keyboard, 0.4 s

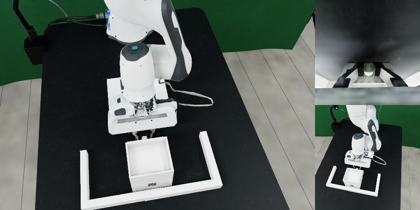R -39 747 385, 5 94 -34, 99 0 16, 18. Camera 776, 0 83 55, 100 0 0

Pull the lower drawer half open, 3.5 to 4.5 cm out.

> r1 s1 z54
